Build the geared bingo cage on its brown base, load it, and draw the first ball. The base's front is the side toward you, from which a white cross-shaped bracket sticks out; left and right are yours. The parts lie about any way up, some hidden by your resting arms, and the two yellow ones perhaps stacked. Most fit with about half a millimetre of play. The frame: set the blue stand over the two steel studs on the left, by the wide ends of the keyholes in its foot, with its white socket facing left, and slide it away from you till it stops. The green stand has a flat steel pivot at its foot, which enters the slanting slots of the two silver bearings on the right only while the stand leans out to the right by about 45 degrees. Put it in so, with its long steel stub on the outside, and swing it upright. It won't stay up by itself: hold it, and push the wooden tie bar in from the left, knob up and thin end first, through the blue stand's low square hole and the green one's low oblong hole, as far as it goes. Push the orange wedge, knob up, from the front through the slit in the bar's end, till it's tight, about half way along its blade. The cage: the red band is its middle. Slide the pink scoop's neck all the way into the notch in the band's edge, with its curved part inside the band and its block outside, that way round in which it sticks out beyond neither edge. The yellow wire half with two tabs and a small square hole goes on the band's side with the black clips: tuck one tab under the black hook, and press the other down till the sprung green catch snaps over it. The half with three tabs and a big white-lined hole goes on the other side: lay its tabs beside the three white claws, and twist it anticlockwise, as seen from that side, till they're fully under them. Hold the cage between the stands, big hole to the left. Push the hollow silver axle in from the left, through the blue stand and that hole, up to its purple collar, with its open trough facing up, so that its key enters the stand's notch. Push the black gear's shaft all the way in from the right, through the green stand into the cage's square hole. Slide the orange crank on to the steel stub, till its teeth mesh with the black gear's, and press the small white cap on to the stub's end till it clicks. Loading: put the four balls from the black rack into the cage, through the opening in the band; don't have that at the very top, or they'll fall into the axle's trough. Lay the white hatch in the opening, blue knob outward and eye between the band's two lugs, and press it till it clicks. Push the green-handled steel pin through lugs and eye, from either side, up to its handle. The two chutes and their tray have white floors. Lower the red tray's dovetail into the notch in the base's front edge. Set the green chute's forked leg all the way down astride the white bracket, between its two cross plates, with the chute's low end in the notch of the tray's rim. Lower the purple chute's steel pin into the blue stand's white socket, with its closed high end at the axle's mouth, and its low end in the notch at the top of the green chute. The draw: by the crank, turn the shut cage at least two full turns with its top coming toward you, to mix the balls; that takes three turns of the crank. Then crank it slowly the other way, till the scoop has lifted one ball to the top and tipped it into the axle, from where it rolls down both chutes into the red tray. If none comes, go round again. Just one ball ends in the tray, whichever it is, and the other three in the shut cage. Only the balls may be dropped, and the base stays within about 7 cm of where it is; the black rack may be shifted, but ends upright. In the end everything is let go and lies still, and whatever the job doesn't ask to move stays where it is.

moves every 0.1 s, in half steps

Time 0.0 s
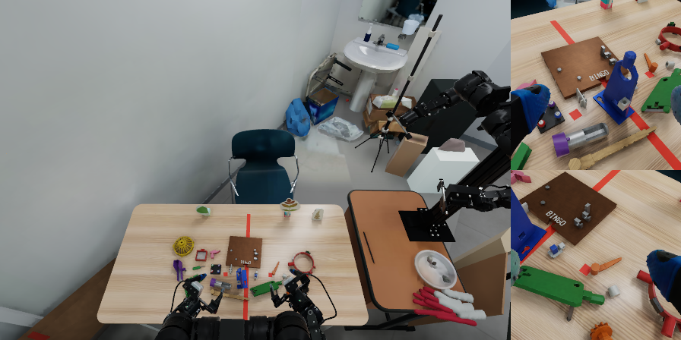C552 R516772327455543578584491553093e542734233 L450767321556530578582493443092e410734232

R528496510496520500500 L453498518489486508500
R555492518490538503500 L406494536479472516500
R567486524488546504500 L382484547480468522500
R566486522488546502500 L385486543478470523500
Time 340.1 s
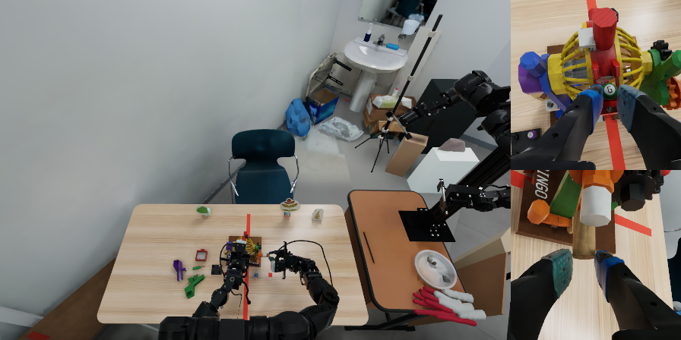C552 R505795357426549546505436577015e550735291 L477776356510563577599504484011e436756275

hold
L500500500499500498514
L500500500499500498507
hold
hold
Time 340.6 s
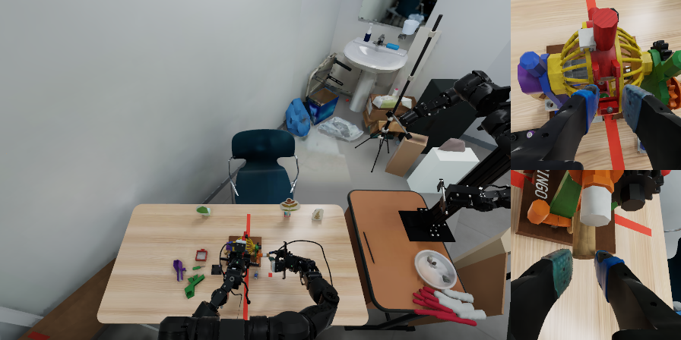C552 R505795357426549546505436577015e550735291 L477776356511563577599503484018e436756275

hold
hold
hold
hold
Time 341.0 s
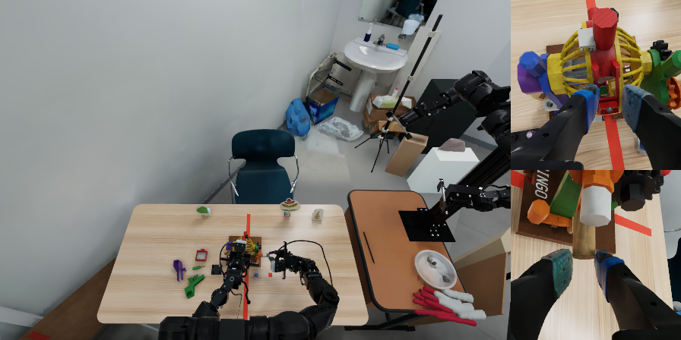C552 R505795357426549546505436577015e550735291 L477776356511563577599503484018e436757275

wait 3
L496484484
L494466467
L476490467
L454530472
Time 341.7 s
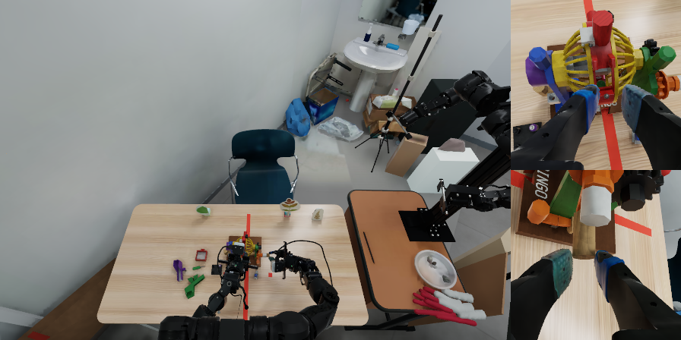C552 R505795357426549546505436577015e550735291 L475773351512562577599501483018e434757272

L445550477
L448550482499498503505
L450548486501498502505
L444554484
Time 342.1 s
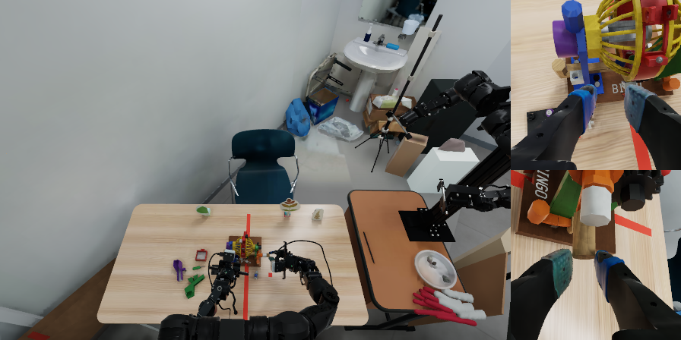C552 R505795357426549546505436577015e550735291 L465782348512562578599501484022e426756264

L444558484
L444558484
L444556484
L444556484
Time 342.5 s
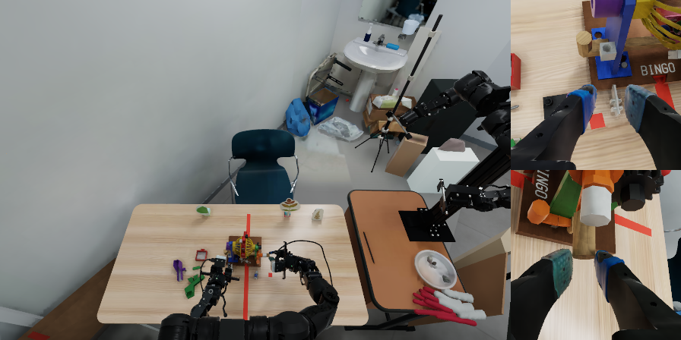C552 R505795357426549546505436577015e550735291 L455792346512562578599501484022e421754259

L447554485496500502500
L453548484e492494484
L464536487e498496488
L478532496
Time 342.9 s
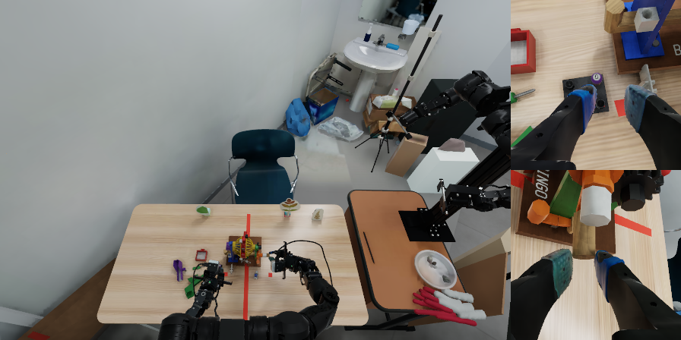C552 R505795357426549546505436577015e550735291 L448800344511563577599502484022e419753257

L488530502
L491528505
L493520508
L497516506
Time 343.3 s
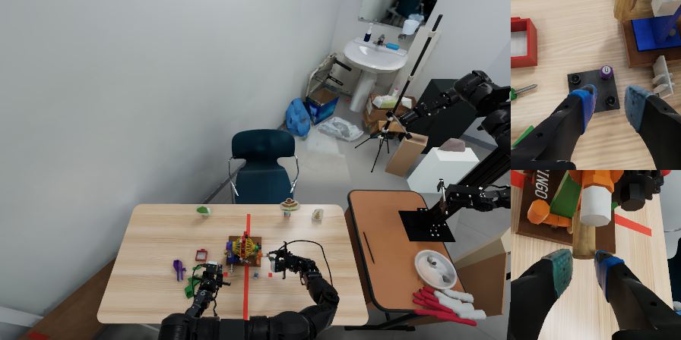C552 R505795357426549546505436577015e550735291 L446805345511563577599503484022e419753258

L498514505
L497516504
L499512503
L500508500
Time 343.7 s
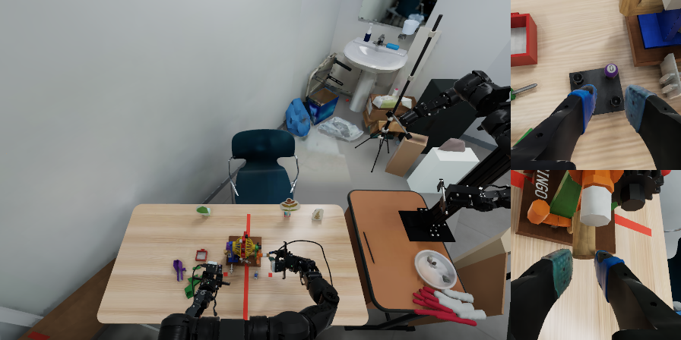C552 R505795357426549546505436577015e550735291 L445807345511563577599503484022e420754259

L501506502
L501506502
L501504502
hold
